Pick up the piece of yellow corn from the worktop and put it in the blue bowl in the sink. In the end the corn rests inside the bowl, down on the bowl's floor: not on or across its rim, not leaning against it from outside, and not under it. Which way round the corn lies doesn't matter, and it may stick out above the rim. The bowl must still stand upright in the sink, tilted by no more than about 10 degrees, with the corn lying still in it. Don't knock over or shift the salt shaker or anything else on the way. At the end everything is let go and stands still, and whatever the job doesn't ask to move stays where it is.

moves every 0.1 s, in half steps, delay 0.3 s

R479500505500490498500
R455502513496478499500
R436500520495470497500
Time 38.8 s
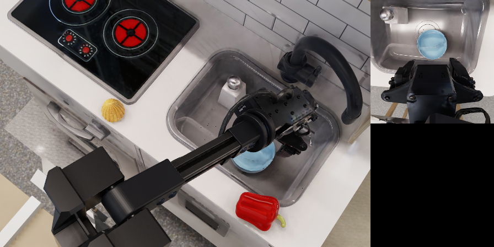C570 R530664304499600506419495558053

R421502523495466497500
R430500519495470497500
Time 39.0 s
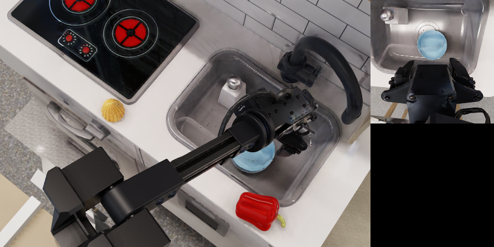C570 R529664304499600506417496556053

R432500519495472497500
R428500519495472497500
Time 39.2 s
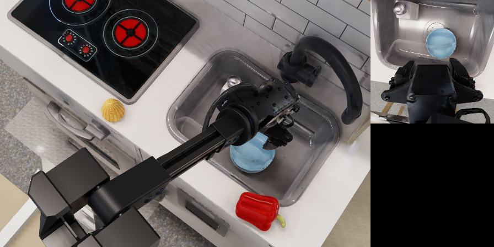C570 R523664307499600506413496549053

R424502520495472497500
R423502522495470495500
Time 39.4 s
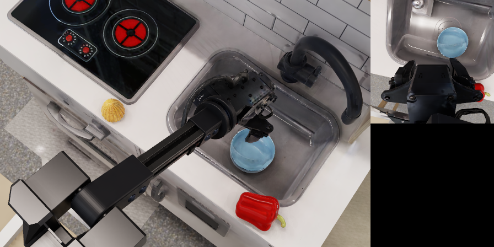C570 R517664309499600505409498541053

R420502521495470495500
R422504518495470497500
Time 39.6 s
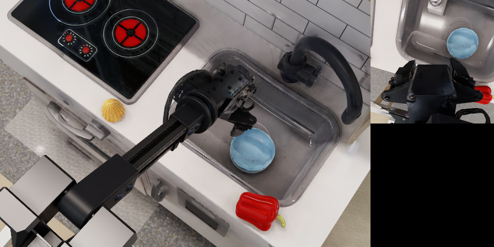C570 R510664311500600504405499532053

R422502518495470497500
R424504518495470497500
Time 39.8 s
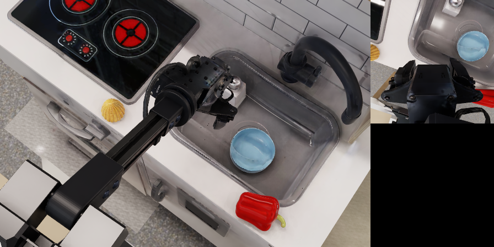C570 R503665313501600503403500524053

R426504518495470497500
R424506516495472495500
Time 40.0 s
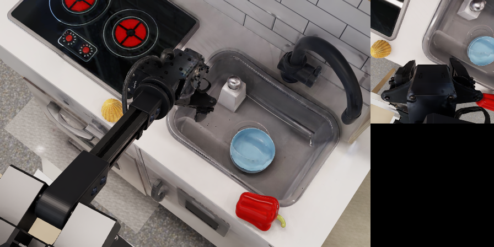C570 R496665315501600502401501516053

R424506516495472495500
R428506515495472497500
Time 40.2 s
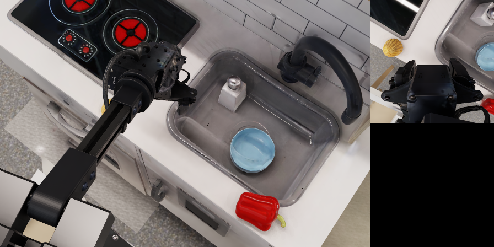C570 R490665318502600501400502507053

R453504509498480498500
R464512504496486499500
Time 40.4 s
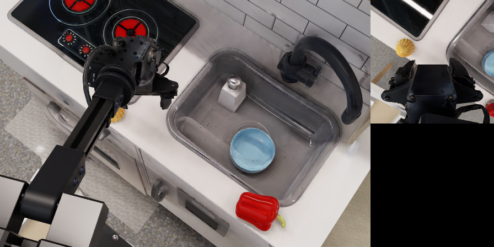C570 R483665319503600501400503499053

R468514505497490496500
R467516507497490496500
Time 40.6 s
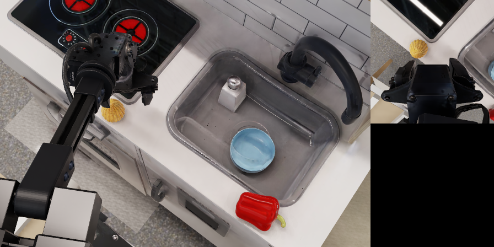C570 R477666320504600500400504491053

R471512507497490496500
R477510506498492498500
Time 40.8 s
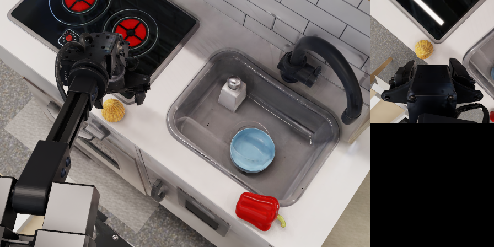C570 R474667321504600499401503488053

R486512504500494498500
R492516501
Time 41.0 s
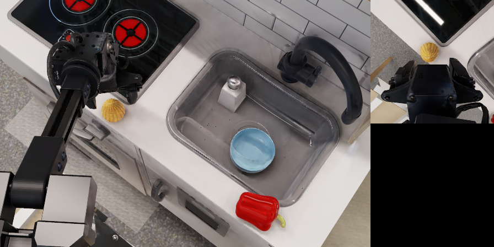C570 R471668321504600499401504486053

R496516499
R497518496
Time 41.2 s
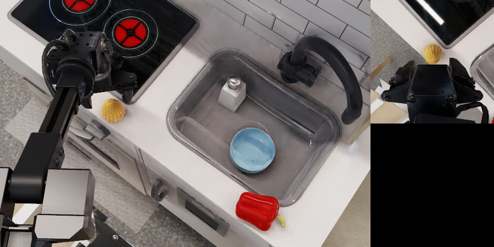C570 R470669322504600499401504484053

R497516496
R495510497
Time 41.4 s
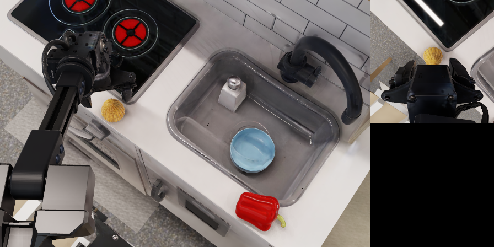C570 R469670323505600500401504484053

R497506494
R497504494
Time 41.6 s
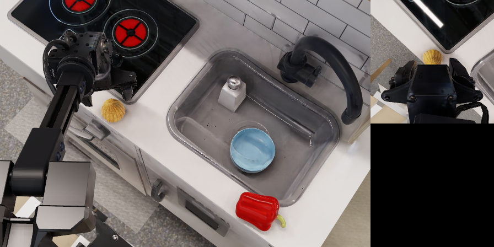C570 R469671323505600501401505484053

R497504494
R497504494
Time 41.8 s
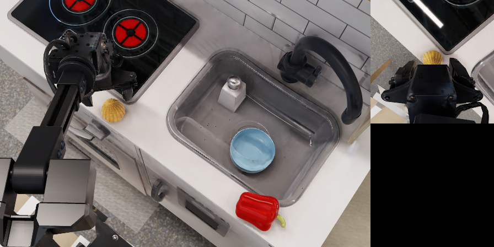C570 R469671324505600501401505484053

R497504494
R497504496
hold
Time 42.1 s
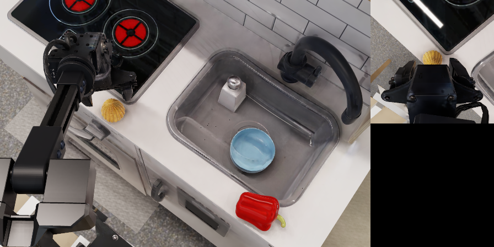C570 R469671324505600501401505484053

hold
hold
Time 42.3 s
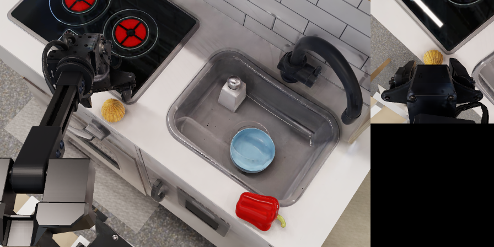C570 R469672323505600500402505483053

hold
R504516497
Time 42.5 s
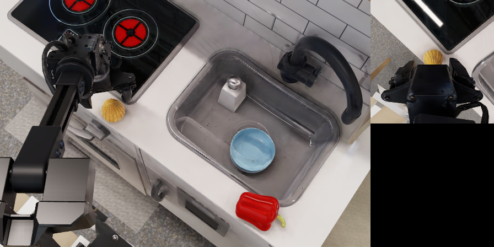C570 R469672323505600500402505483053

R506528499
R506524497
R504520497
R502518500
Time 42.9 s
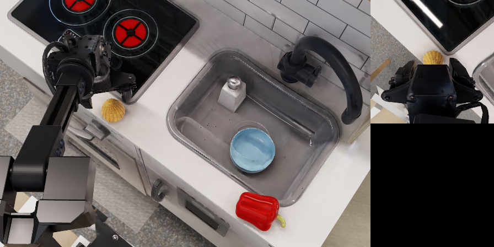C570 R469673323505600501402505483053

R502520498
R504516499498500502500
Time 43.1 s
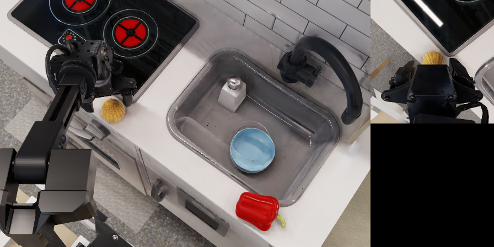C570 R469676323505600500402505483053

R504510499
R502510500
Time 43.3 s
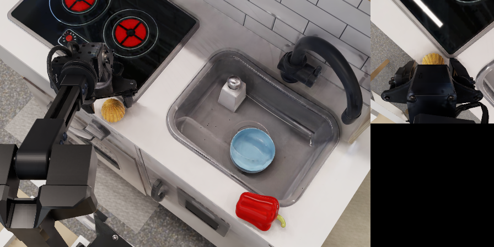C570 R469678323505600500402505483053

R502514500
R502516500
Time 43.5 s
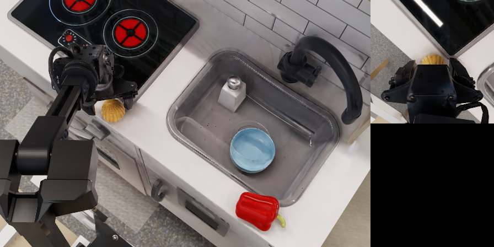C570 R469679323505600500402505483053

R500510500498502500461
R502502500498500500461
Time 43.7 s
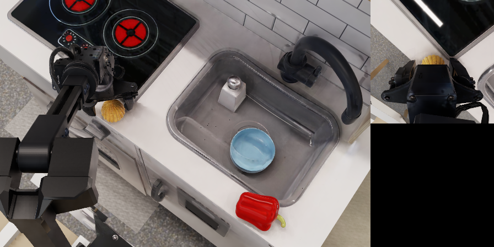C570 R469680323505600500402505483053

R502500500500500500474
R502500500500502502482
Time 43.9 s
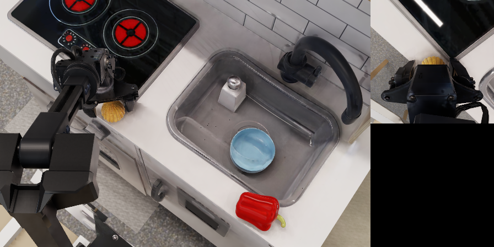C570 R469682323505600500402505483047

R500498502500502502482
R500498500500502500482
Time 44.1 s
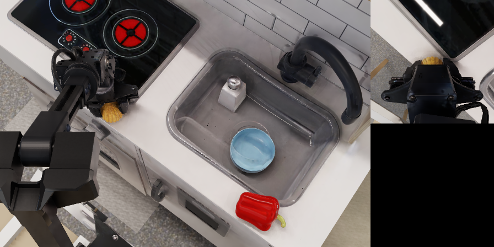C570 R469682323505600499402505483033

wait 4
R504482501
R508464501
R531450493
R557438489
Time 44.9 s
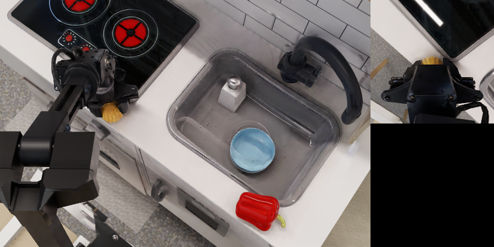C570 R469682323505600499402505483033

R575454488
R579472490
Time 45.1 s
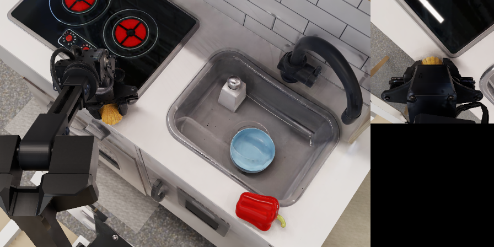C570 R470680321505600496402504482033

R571484489
R571488489
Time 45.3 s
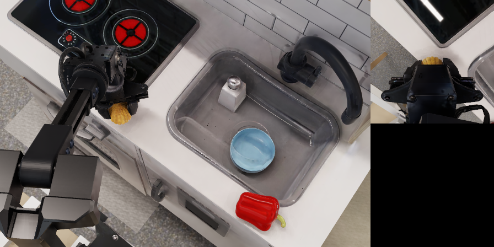C570 R475675320505600496402504481033

R577492486
R575494488
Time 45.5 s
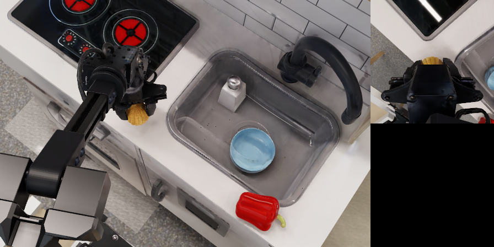C570 R483673318505600497402504481033

R573498487
R577500486
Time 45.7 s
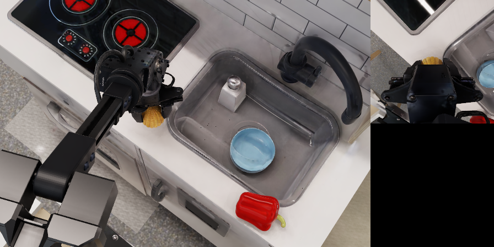C570 R489673317505600497402505481033

R572504485
R572506483
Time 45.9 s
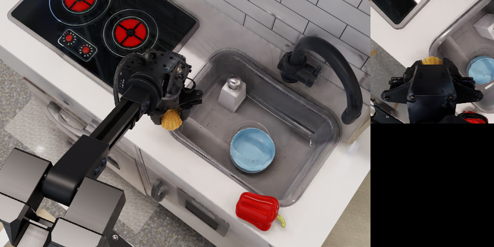C570 R496672316506600498402505481033

R574510482
R572510485502504502490
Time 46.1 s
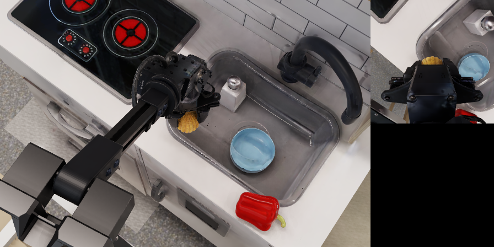C570 R503672314506600499402506481033

R572516485
R571520485
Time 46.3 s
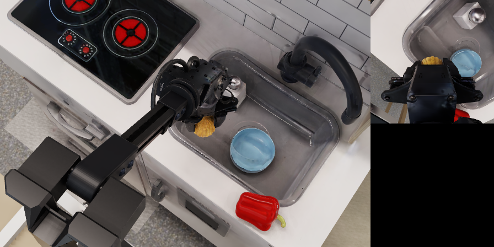C570 R509673313506600499402506481033

R565522486
R541514491
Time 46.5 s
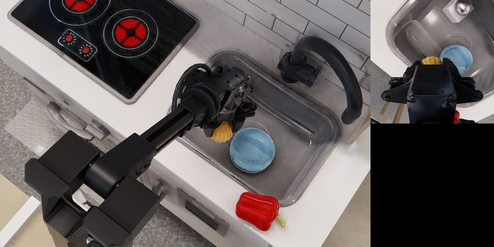C570 R516674311506600499402506481033

R528518496
R520526501
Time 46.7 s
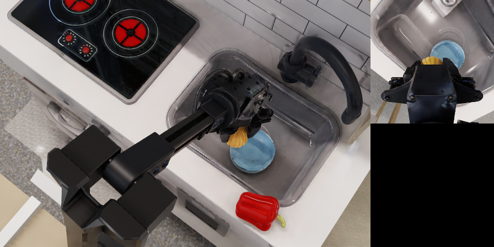C570 R522676309505600498402505481033

R518528499
R516524498
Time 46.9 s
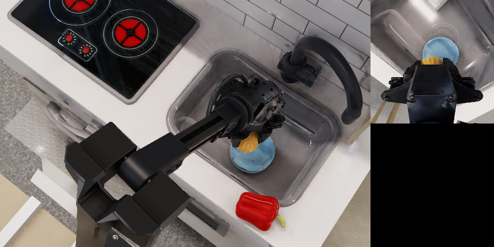C570 R525678308505600498402504482033

R514516500
R511512502
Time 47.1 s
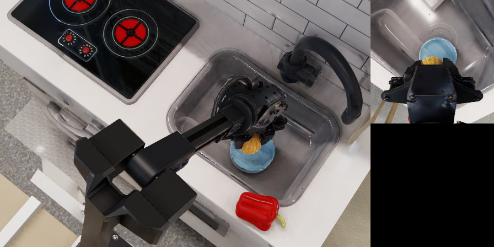C570 R527681308505600498402505482033

R507512503
R505514503
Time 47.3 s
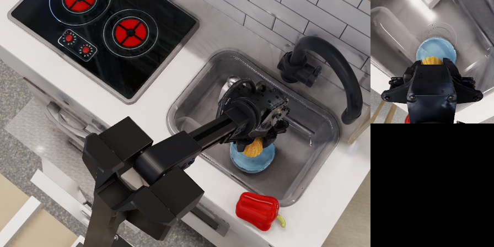C570 R528683308505600498402504482033

R505514503
R505514503
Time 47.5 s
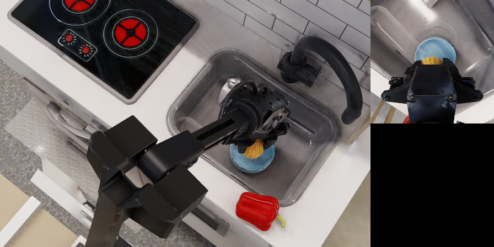C570 R528684308505600498402504482033

R504508501
R502504502
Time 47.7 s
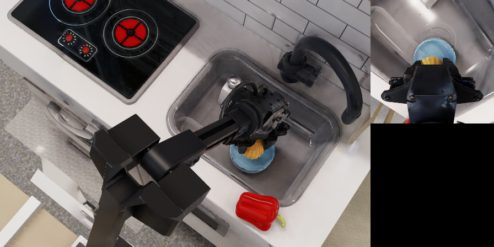C570 R529686308505600498402505482033

hold
hold
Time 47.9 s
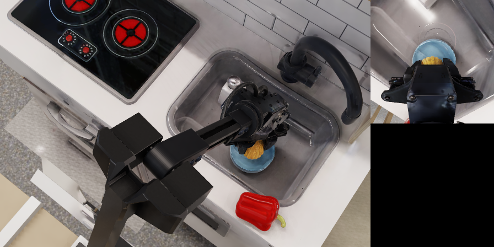C570 R529687308505600498402505482033

hold
hold
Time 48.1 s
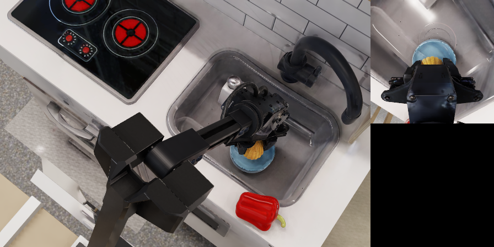C570 R529687308505600498402505482033

hold
hold
R502512502
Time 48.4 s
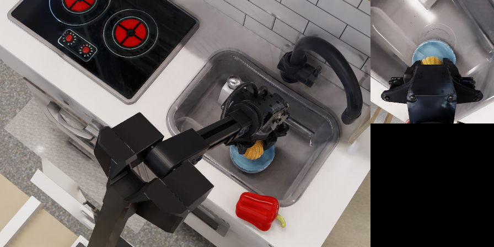C570 R529687308505600498402505482033

R500524502
R498522500
R498518502
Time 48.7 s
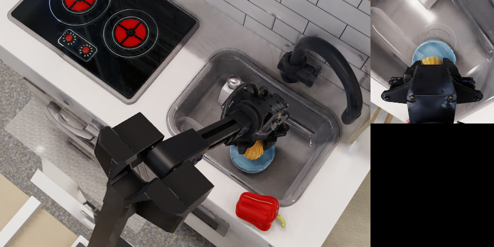C570 R529688308505600499402505483033

R498516500
R496518501
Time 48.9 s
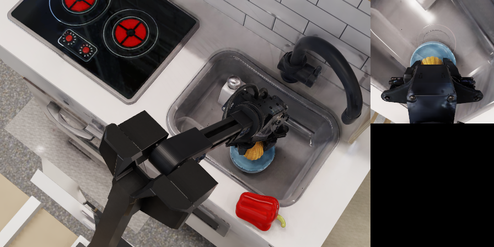C570 R529690308506600499402505483033

R496516501500498500490
R496512501
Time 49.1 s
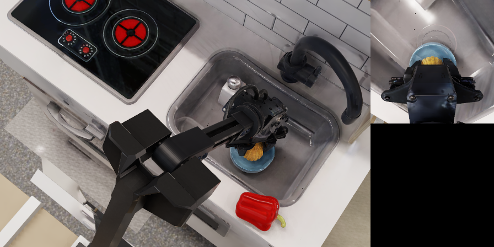C570 R529691308506600499402505483033

R496510501
R498512500
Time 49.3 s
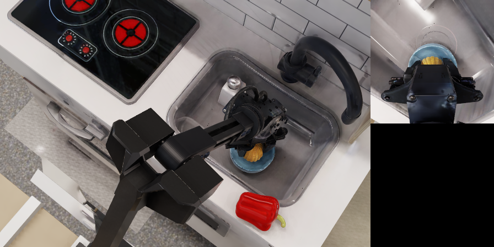C570 R529693308506600499402506483033

R496512501
R498508500
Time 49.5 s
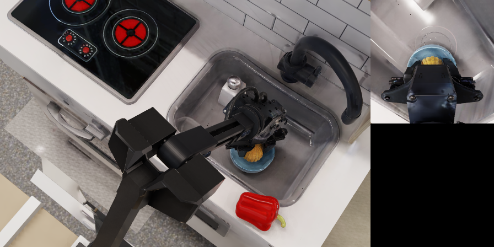C570 R529694309506600499402506483033

hold
hold
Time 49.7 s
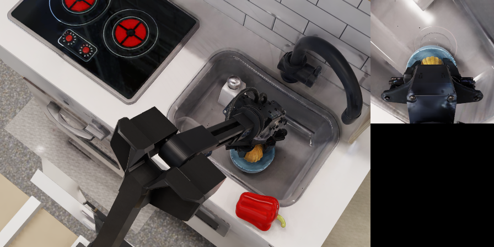C570 R529695309506600500402506483033

hold
hold
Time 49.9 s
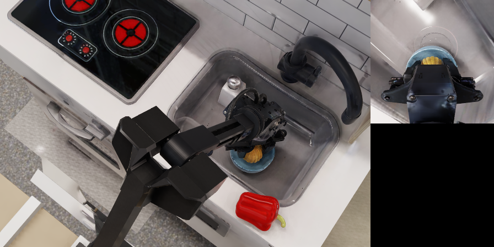C570 R529695309506600499402506483033

R498500500498498500514
R498500502500498500507
hold
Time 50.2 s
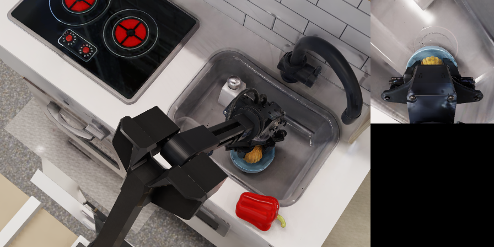C570 R529696309506600499402506483033

hold
hold
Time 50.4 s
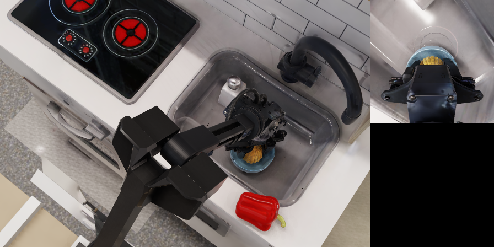C570 R529696309506600499402506482037

hold
R500476500
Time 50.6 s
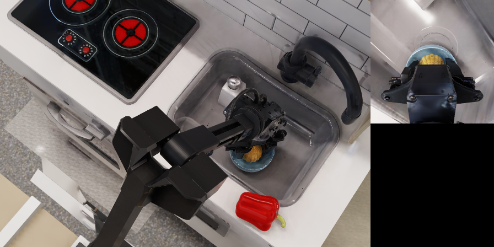C570 R529696309506600499402506482040

R500452500
R500424500
R502404502
